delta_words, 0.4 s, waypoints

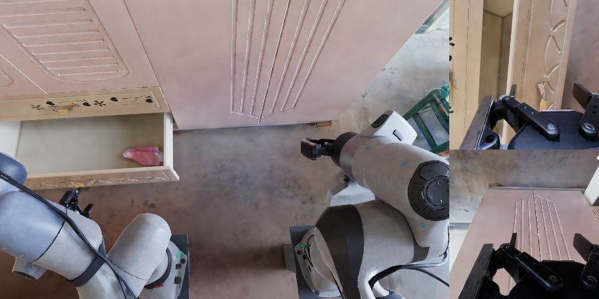R 234 639 232, -4 86 50, -100 0 -8, 88. L -554 1145 185, 17 58 80, 16 78 -60, 88. Camera 1445, -1 95 31, 100 1 0

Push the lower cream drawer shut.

R open 1 L left 59 down 69 away 15 tipaway 13 ccw 8 tipleft 13
